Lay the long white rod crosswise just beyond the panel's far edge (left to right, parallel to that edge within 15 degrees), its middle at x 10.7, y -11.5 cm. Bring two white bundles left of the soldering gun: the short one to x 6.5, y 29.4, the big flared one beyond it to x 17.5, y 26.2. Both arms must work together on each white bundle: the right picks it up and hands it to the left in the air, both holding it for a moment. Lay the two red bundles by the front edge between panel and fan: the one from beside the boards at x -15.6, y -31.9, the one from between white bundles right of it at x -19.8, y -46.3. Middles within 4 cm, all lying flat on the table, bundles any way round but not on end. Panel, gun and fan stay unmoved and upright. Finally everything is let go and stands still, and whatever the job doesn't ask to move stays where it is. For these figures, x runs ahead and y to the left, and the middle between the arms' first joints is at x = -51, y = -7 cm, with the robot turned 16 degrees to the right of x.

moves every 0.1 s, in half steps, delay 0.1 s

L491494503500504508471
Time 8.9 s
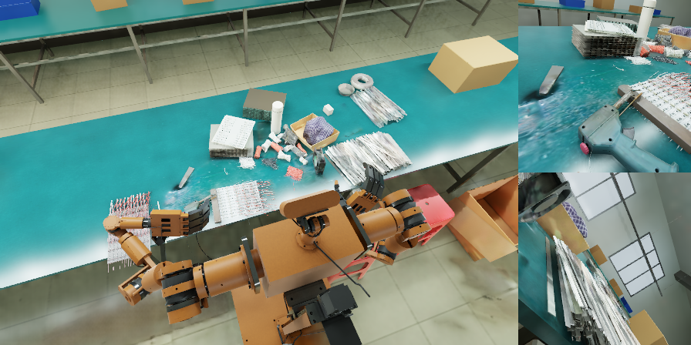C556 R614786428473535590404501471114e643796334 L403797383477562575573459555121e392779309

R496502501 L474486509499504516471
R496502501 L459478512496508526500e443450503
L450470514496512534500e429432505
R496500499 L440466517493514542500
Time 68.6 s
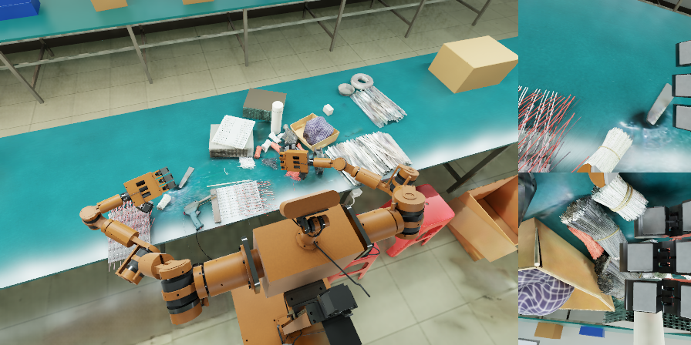C556 R558814484553549569558537428032e664766403 L367788409451584525517481597096e387765329

hold
hold
hold
hold
hold
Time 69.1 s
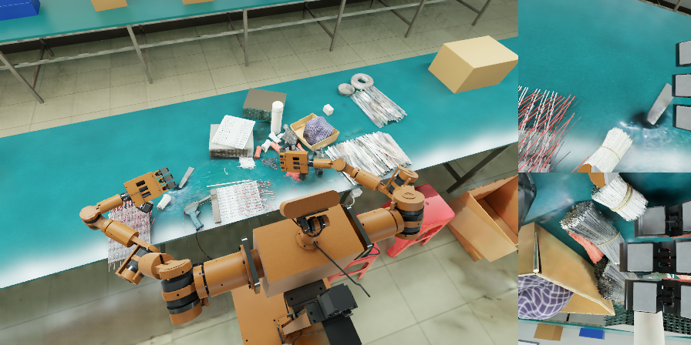C556 R558815484553550568558537428032e663768402 L367788409451584525517481597096e387765329

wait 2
R489498501
R476498503
R472500504
R472502502e462528488
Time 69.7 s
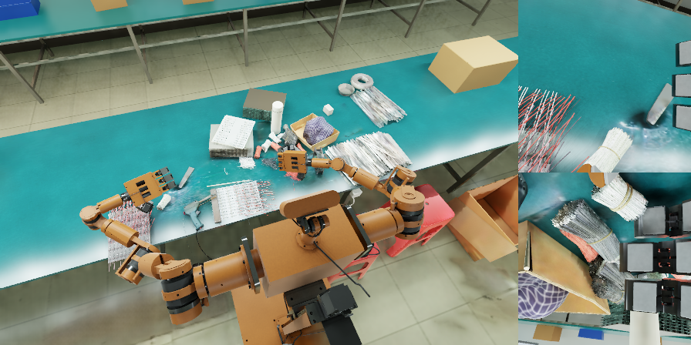C556 R555814484553550568558537428032e660769403 L367788409451584525517481597096e387765329

R487502500500500500531e471534478
R499504496498500499531
R503498497498500499507
R505498497e496514484
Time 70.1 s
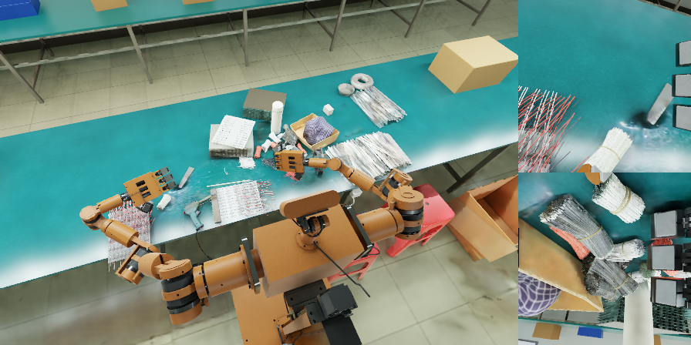C556 R552814484553550568558537428062e656773401 L367788409451584525517481597096e387765329

R502480494e495512488
R497462491
R492442493501506503485
R487424494503514505485
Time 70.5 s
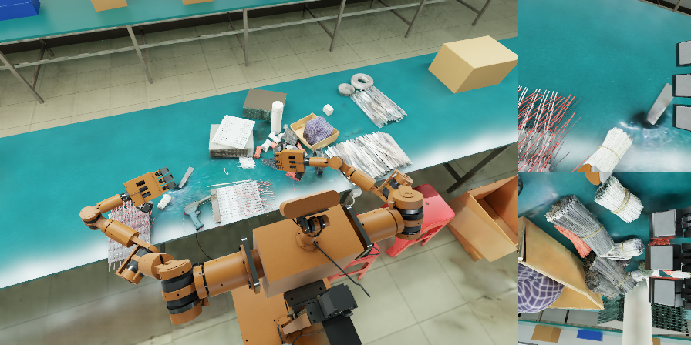C556 R552810481554551567558535426053e655774400 L367788409451584525517481597096e387765329

R482448503505534510500
R477476512508554515500e419560458
R475484513508556515500e376584426
R485494508505540510500e401564436
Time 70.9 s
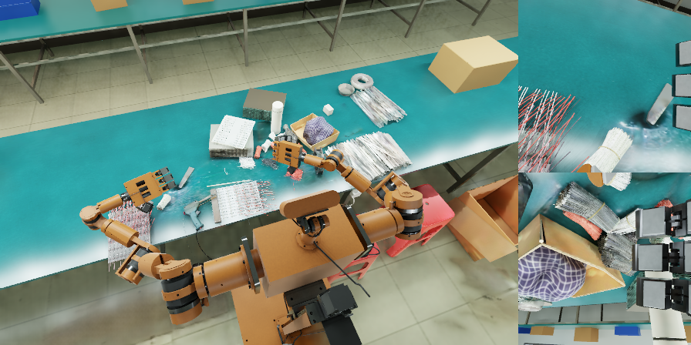C556 R548800483566555552532542415045e646777398 L367788409451584525517481597096e387765329

R486498506503542511500e385552427
R475496507503556518500
R473494506505562518500
R472496504503560518500
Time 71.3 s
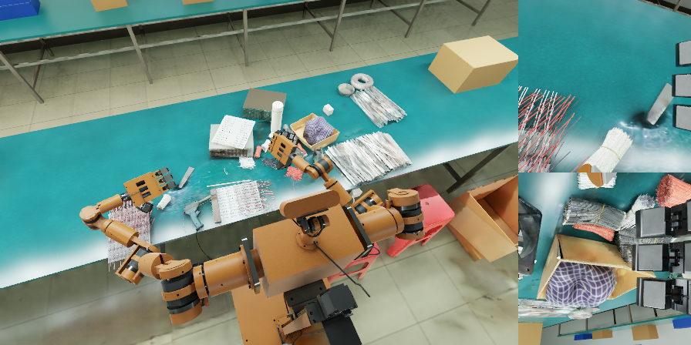C556 R544799485574562526494545411045e617788381 L367788409451584525517481597096e387765329

R469490505504560516500e326448432
R472490504504554516500e370434479
R478482510507554513500e400428517
R481480509506546508500e432434544
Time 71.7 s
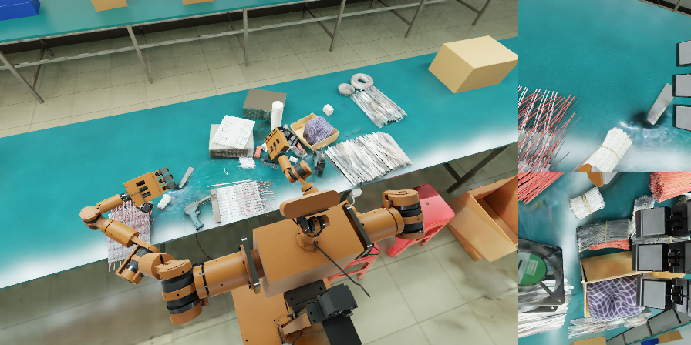C556 R539800486569573497453541422046e586780369 L367788409451584525517481597096e387765329

R491482508505536504500
R491484508505524506500
R496490505503518503500
R499494504502508501500
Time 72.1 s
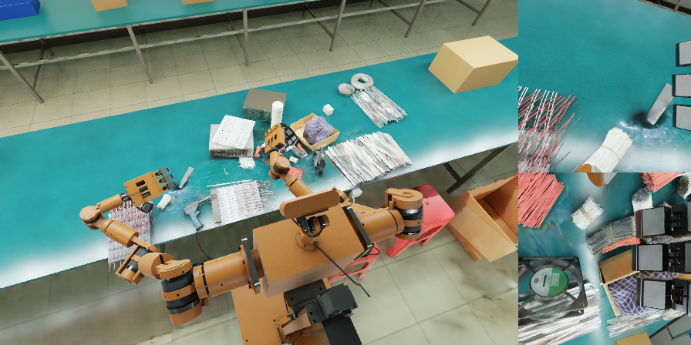C556 R536797488562576483433540437045e576769378 L367788409451584525517481597096e387765329

R499496502
hold
hold
hold
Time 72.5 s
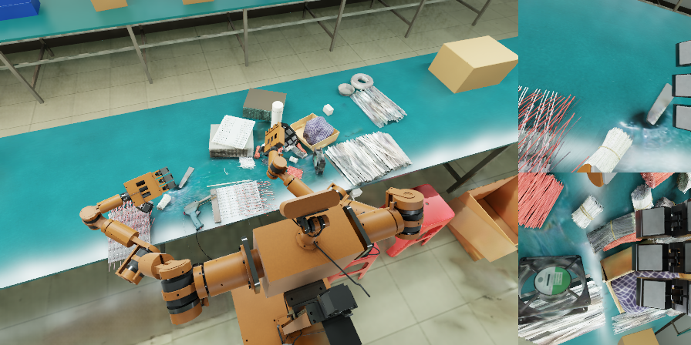C556 R536796488562576482432541439045e576768380 L367788409451584525517481597096e387765329

R517506499
R532514497498498499500
R547528496494498498500
R562536496494496498500e559550497
R553544498e563546507
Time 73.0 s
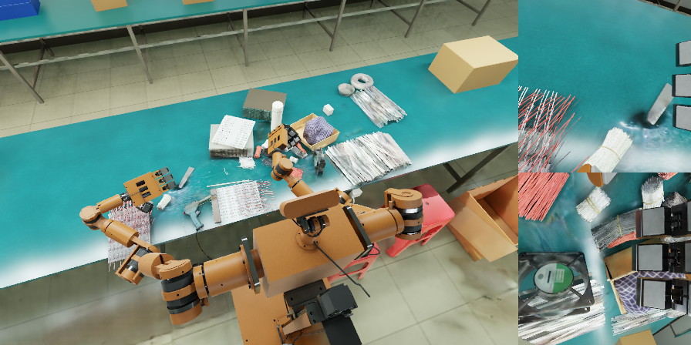C556 R543800487563575482434540437045e580773377 L367788409451584525517481597096e387765329

R540550498498498499500
R523550499
R509550499
R502538501e518504516
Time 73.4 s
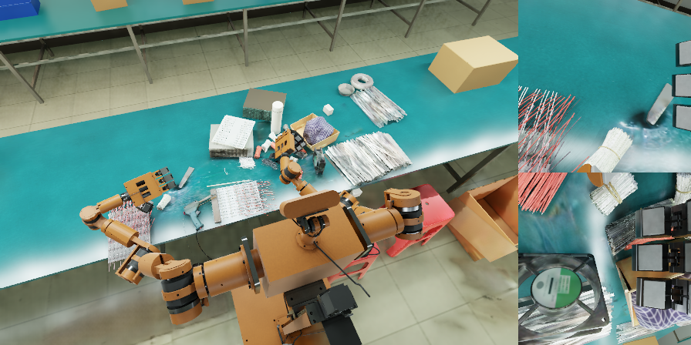C556 R551811487563575481434539436045e590780377 L367788409451584525517481597096e387765329

R502530501e517502520
R504514501
hold
hold
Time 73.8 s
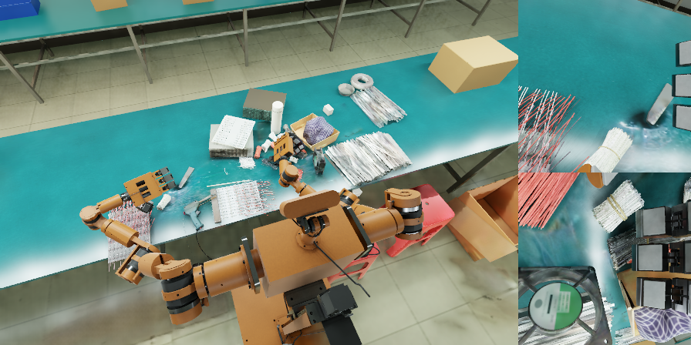C556 R550815486564575482435539435045e592781379 L367788409451584525517481597096e387765329

hold
R500502500
R500504500
hold
R498504499
R498504499e510498516
R500500500
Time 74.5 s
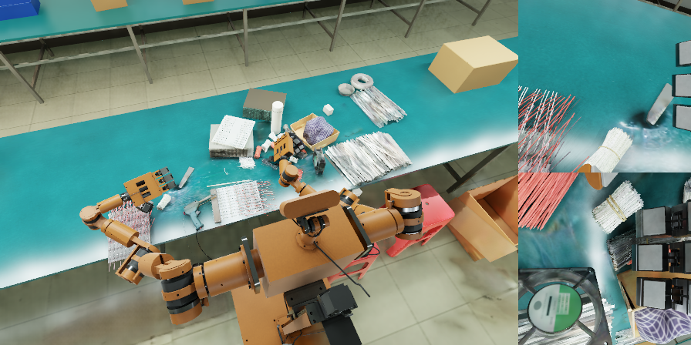C556 R550816486563575482435539435045e592781380 L367788409451584525517481597096e387765329

R500500500
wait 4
R501500503
R504500508
R501500504
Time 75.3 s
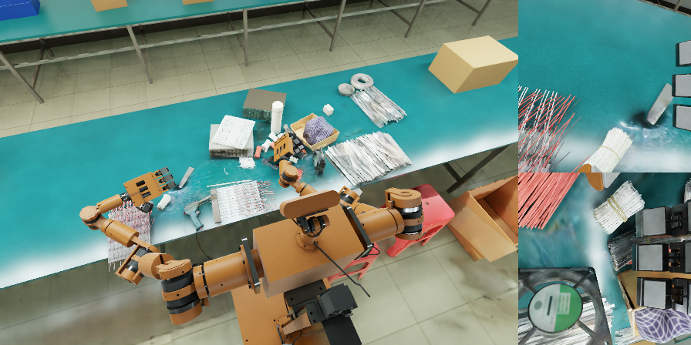C556 R550816487564575482435540435045e593781381 L367788409451584525517481597096e387765329

hold
R502500501500500500486
R502500501500500500486
R500498500500500500496
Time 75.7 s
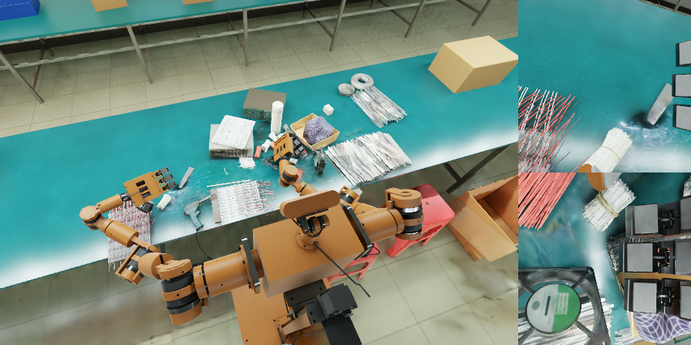C556 R550816487564575482435540435031e593780382 L367788409451584525517481597096e387765329

R500498500500500500494e510498514
Re512498516
hold
R500498500
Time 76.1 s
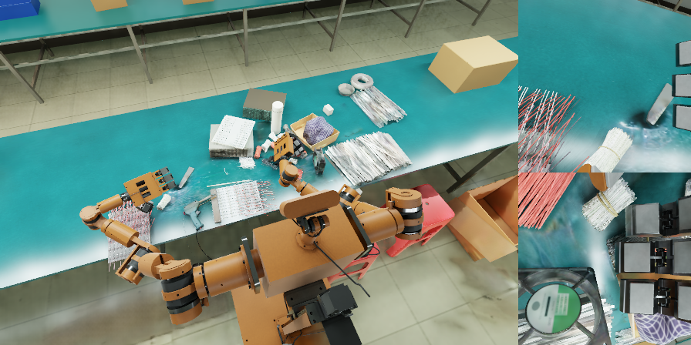C556 R550816487564575482435539435025e594780383 L367788409451584525517481597096e387765329

hold
R500480500
R500462500
R500446500e509494519
R498434499e509490526
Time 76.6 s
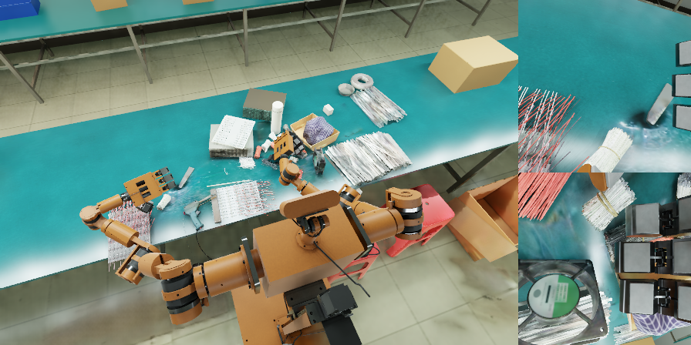C556 R550810487564575482435540435025e595780384 L367788409451584525517481597096e387765329

R500444500
R498452499
R498474499
R498494499
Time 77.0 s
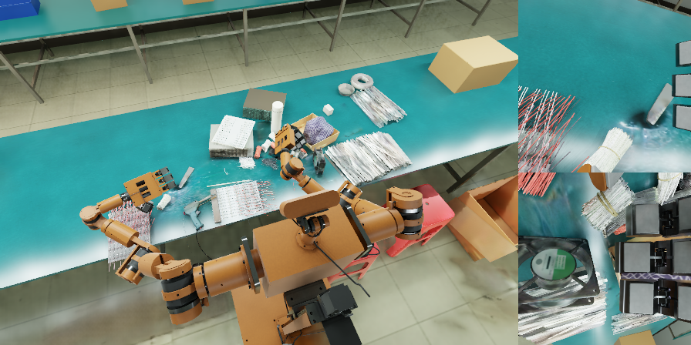C556 R550799487564575482435540435025e595778387 L367788409451584525517481597096e387765329

hold
hold
hold
hold
